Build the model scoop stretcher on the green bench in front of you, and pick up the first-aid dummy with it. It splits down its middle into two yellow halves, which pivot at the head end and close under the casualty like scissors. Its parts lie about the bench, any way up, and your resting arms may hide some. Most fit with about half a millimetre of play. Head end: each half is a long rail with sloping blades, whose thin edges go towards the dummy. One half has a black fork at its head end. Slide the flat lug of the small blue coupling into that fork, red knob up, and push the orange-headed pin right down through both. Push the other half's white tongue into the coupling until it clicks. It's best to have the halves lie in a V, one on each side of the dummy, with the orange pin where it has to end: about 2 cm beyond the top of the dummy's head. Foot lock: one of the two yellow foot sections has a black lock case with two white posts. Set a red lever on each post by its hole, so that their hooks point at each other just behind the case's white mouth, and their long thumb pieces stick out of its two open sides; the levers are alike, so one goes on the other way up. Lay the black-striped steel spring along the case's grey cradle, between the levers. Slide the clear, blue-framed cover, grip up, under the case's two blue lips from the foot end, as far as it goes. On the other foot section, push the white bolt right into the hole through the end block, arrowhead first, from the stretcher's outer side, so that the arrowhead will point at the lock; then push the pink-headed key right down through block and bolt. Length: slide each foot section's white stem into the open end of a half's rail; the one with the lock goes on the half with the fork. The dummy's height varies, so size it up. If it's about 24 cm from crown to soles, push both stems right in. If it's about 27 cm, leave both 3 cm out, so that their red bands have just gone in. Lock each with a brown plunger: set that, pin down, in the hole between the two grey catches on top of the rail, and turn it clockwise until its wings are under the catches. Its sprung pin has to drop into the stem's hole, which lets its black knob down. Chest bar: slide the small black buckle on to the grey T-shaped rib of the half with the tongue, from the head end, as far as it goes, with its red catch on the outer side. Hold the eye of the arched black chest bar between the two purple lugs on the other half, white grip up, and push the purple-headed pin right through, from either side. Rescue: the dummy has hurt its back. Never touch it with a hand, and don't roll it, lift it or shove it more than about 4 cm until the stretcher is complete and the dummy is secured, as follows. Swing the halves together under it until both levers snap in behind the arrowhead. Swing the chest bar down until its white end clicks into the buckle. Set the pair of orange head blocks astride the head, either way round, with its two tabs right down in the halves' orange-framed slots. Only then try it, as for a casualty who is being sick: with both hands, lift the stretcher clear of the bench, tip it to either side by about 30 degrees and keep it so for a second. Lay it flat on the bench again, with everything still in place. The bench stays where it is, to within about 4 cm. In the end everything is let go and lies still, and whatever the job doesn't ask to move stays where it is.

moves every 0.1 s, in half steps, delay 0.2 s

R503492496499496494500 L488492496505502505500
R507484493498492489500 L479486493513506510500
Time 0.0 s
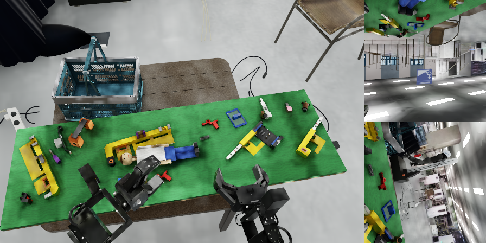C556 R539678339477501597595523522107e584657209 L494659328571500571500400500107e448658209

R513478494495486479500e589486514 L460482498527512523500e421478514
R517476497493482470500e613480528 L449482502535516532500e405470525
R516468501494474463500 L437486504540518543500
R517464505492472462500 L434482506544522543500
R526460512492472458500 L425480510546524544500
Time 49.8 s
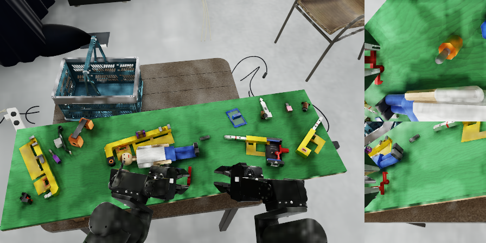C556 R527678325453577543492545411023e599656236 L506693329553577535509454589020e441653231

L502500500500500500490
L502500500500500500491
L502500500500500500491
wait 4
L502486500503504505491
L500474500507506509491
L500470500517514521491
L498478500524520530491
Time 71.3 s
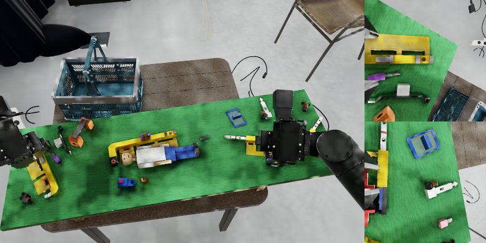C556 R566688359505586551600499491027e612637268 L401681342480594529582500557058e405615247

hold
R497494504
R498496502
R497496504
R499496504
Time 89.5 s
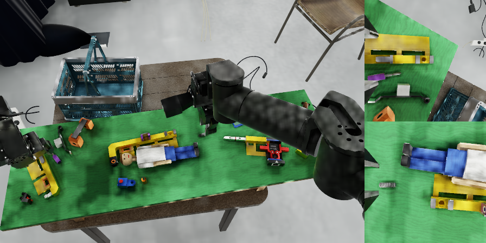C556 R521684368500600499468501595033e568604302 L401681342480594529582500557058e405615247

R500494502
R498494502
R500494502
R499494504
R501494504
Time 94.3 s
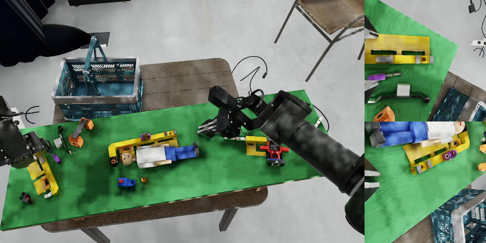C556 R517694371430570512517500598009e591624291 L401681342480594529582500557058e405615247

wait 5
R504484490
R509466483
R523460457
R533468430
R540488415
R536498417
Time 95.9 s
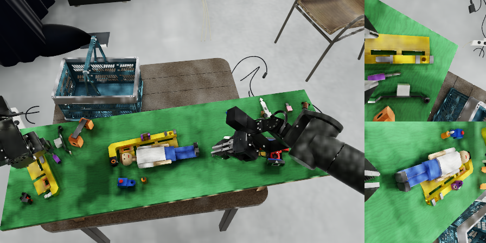C556 R527690351430570512517501598009e614624280 L401681342480594529582500557058e405615247

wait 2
R500506500
R498512500
R498516498
R498514498
R498512500
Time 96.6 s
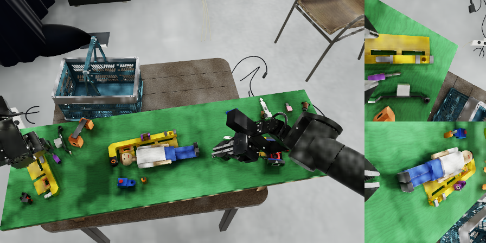C556 R527692351430570512517500598009e614624280 L401681342480594529582500557058e405615247

R498508500
R498504500
hold
hold
hold
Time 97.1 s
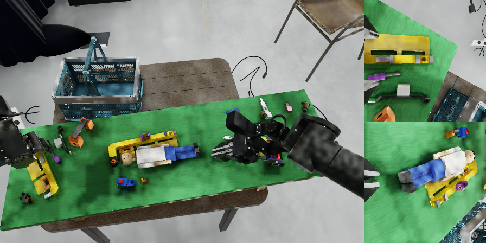C556 R527693351430570512517500598009e613625280 L401681342480594529582500557058e405615247

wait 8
R500502498498500498540
R500502498498500498540
R498500500500500500540
R498496502502500502527
R498496502502500502514
R500496502500500500506
R499496504
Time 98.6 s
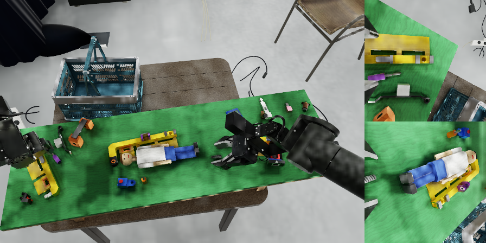C556 R527694350430570512517501598058e613625280 L401681342480594529582500557058e405615247

R499494504
R498494502
R506484501
R512474500
R520456501
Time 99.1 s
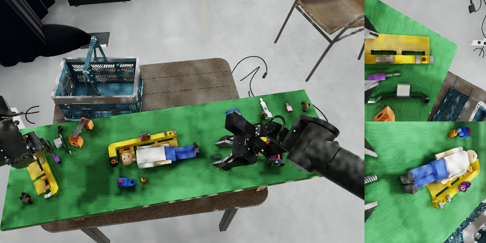C556 R527695350430571512517501598061e614625280 L401681342480594529582500557058e405615247

R520444501
R518438503
R514438500
R508458501
R501480504
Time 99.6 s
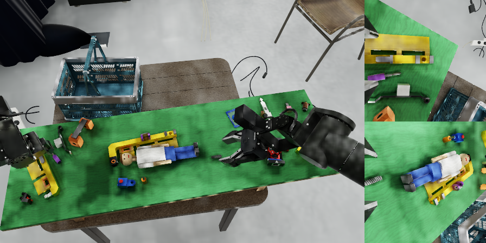C556 R532685349431571512518501598061e619621279 L401681342480594529582500557058e405615247

R498492502
R498494502
R498494502
R498494502
R498494502
R498494502
R498494502
R498496500
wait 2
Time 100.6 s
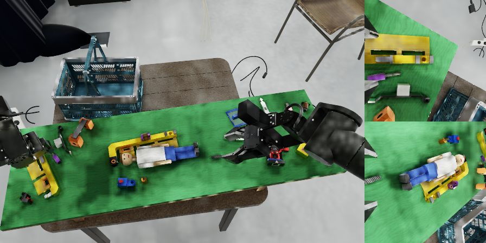C556 R533681350430571512517501598061e621619278 L401681342480594529582500557058e405615247

hold
R502488500496506501500
R506480501493514503500
R506478503487530504500
R504484501479542507500
R500488498472548510500
R498492500470550511500
R494494499468550511500
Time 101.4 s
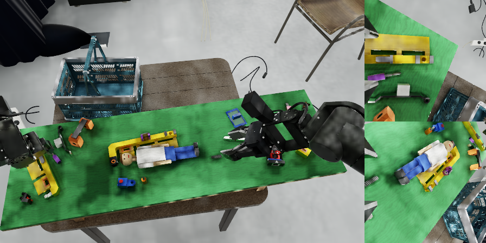C556 R534677350431570520541515590061e622619277 L401681342480594529582500557058e405615247

R496496501466552511500
R497498504466552509500
R497500504464550508500
R496502501463550506500
R496504501461552504500e462548486
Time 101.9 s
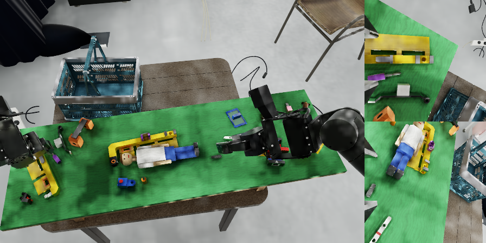C556 R532675350437571530573542554061e618627275 L401681342480594529582500557058e405615247

R494506501461552502500e460548484
R492506501463550502500
R494508501464550498500
R492508499462550494500
R486506496465550492500
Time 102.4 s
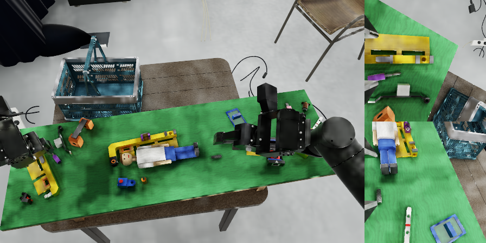C556 R532676350451581531585552498061e608637272 L401681342480594529582500557058e405615247

R486504496467550491500
R486506496469552489500
R486506498470552487500e457506515
R485506496472552485500e498462548
R488504498475552482500
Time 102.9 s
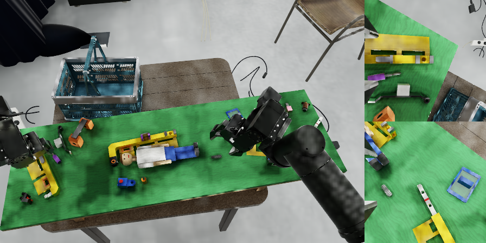C556 R531678350473594522575535444061e597642272 L401681342480594529582500557058e405615247

R498508502477552478500
R495508503479552478500
R499510504481548481500
R497508506484544485500
R499514504489532490500
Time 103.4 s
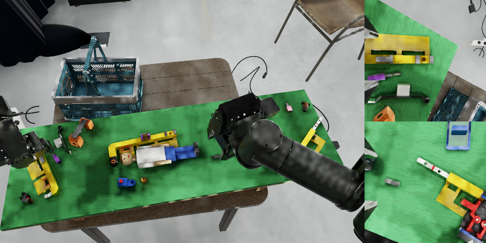C556 R528681348493600507540509409061e594628287 L401681342480594529582500557058e405615247

R500518502493518495500
R500514500496508497500e490486511
R500504500e498484510
R503496505
hold
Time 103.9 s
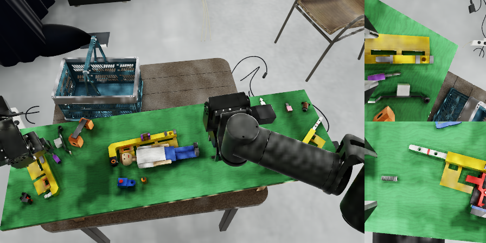C556 R528684348499600499521500402061e587622293 L401681342480594529582500557058e405615247

hold
hold
R502516500500502500472
R502530500500502500472
R501544496498502500480
R499546496498502500495e491498503
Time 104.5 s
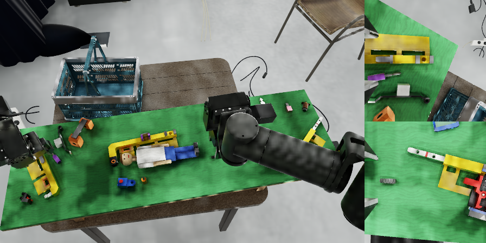C556 R528685349500600501521501402046e587622294 L401681342480594529582500557058e405615247

R501540496e493494505
R506528503
R502524502
R499522496
R501514496500500500466
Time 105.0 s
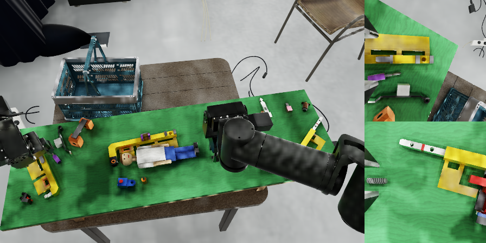C556 R528694349500600500520500402034e585623293 L401681342480594529582500557058e405615247

R500506498500500500466
R500502498500500500478
R500502498500500500492
R500502498498500500492
R500502500498500500492
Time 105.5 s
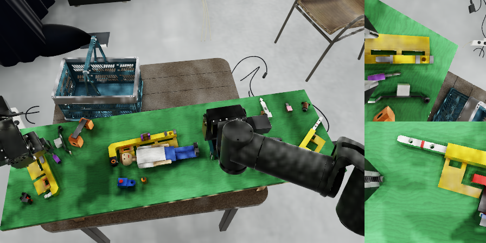C556 R528696349500600500520500402008e585624293 L401681342480594529582500557058e405615247

hold
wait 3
R504490499502494500492
R506478499502486500492
R515474504506468499492
R521476509508452499492
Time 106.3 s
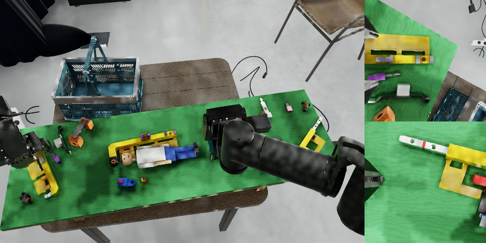C556 R528695348500600500523500403008e586623293 L401681342480594529582500557058e405615247

R533482509512442498492
R537482510514438498492
R541486509515438496492
R543486511515438496492
R545488509513438494492
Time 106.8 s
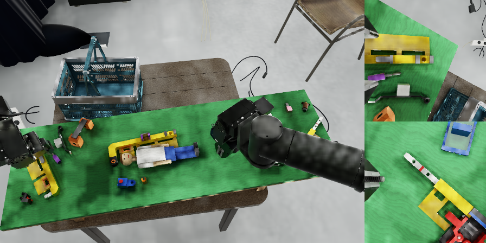C556 R534690350498600508565507424008e599617293 L401681342480594529582500557058e405615247

R547488512513438492492
R549490512514438490492
R553492512512438490492
R552492514508438487492
R552492514506438487492
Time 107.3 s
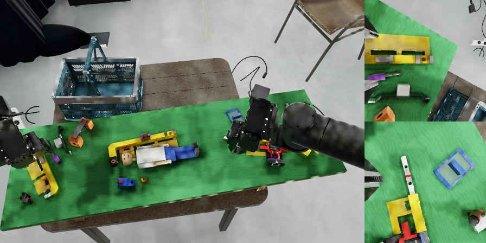C556 R544688352496598518596509474008e609608292 L401681342480594529582500557058e405615247

R550492514504438486492
R550492514502438486492
R548492514500438486492
R546492513496438485492
R545492511494438487492
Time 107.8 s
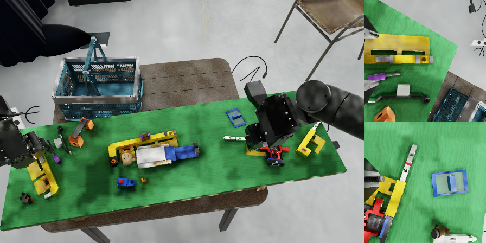C556 R557687355495598519595498532008e609600295 L401681342480594529582500557058e405615247

R541492513492438489492e484474512
R539494508492438489492
R534498505489436490493
R536502504489436490493
R538504504489436490500
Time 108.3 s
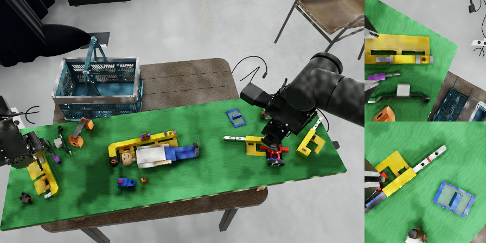C556 R567687357497599509561495579004e605593298 L401681342480594529582500557058e405615247

R532508501491442492500
R528512500493448495500
R518518499494464497500
R516522501496478497500
R508514501498490500500
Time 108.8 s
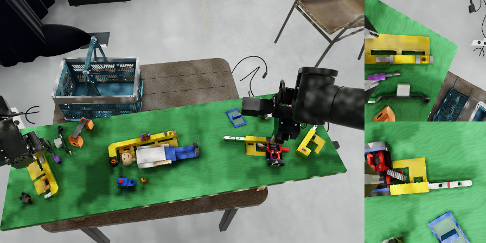C556 R573689358499600500514500599000e605587298 L401681342480594529582500557058e405615247

R505508497
hold
hold
R495500495500514500517
R487500494500528500517
R476500496500532500514
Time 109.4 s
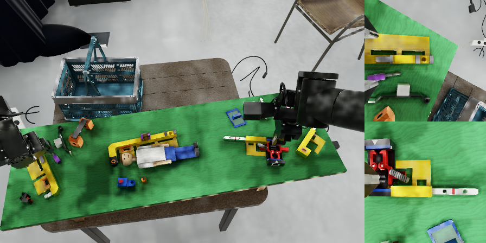C556 R575691359500600499510501600001e605588298 L401681342480594529582500557058e405615247

R476500496500532500500
R480500497502530500500
R480498497502526500500
R484498497500520502500
R484500497500520502500
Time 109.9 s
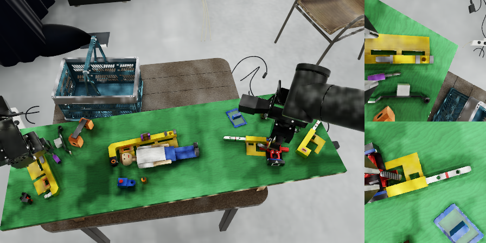C556 R571691357500600500537500593016e602590300 L401681342480594529582500557058e405615247

R486500498500524500500
R484500497500520500500
R490500500500510500500
R496500499
hold
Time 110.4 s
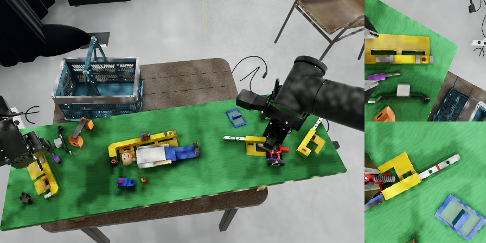C556 R568690356500600500553500585016e599592300 L401681342480594529582500557058e405615247

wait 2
R498506500
R498512500
R498514502
R498514502
R498516502
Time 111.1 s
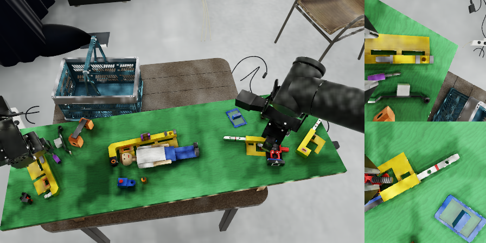C556 R568692356499600500554501584016e598593300 L401681342480594529582500557058e405615247

R500512500
R502506500
hold
hold
hold
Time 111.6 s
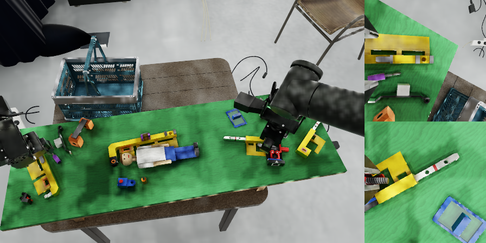C556 R567694356499600499553501584016e597595301 L401681342480594529582500557058e405615247

R502500500500502500484
R502500500500502500484
R500500500500500500491
R498500500500500500492
R498500500500500500492
R500500500500500500492
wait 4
R504490501500496500492
R510482502500492500492
R519482505502480502492
